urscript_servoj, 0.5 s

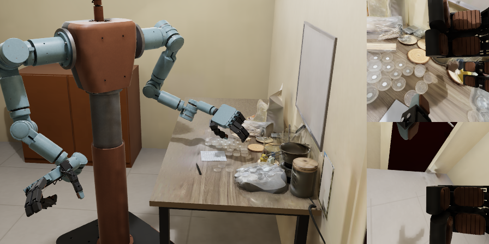R joints 111 -89 31 39 -66 -102 -17, 465 -454 178, 67 23 -70, -21 97 11, 144, tips -79 -43 124, -125 -203 92, -101 -217 86, -14 -82 62, 5 -92 53. L joints -59 -97 -123 97 -123 -36 -21, 363 497 115, -5 54 -84, 94 30 14, 83, tips -75 65 114, -91 159 115, -67 171 112, -12 82 61, 8 91 52. Torso joints 245. Base. Head 49 46. Camera 1498 -896 840, -69 64 -34, 68 73 0
servoj([1.9400, -1.5593, 0.5342, 0.6804, -1.1471, -1.7759, -0.2978]) # right
rq_move(1) # right
set_thumb([-0.079, -0.043, 0.124]) # right
set_index([-0.125, -0.203, 0.092]) # right
set_middle([-0.101, -0.217, 0.086]) # right
set_ring([-0.014, -0.082, 0.062]) # right
set_little([0.005, -0.092, 0.053]) # right
servoj([-1.0373, -1.6948, -2.1401, 1.6861, -2.1382, -0.6326, -0.3585]) # left
rq_move(111) # left
set_thumb([-0.075, 0.065, 0.114]) # left
set_index([-0.091, 0.159, 0.115]) # left
set_middle([-0.067, 0.171, 0.112]) # left
set_ring([-0.012, 0.082, 0.061]) # left
set_little([0.008, 0.091, 0.052]) # left
set_torso([0.245])
set_base([0.000, 0.000, 0.0000])
set_head([0.8483, 0.7988])

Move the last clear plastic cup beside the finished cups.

rq_move(2) # right
set_index([-0.125, -0.204, 0.091]) # right
servoj([-0.9496, -1.8394, -2.0195, 1.9220, -1.9509, -0.5495, -0.4420]) # left
rq_move(104) # left
set_little([0.008, 0.092, 0.053]) # left
set_base([0.000, 0.000, -0.0002])
set_head([0.8459, 0.7987])
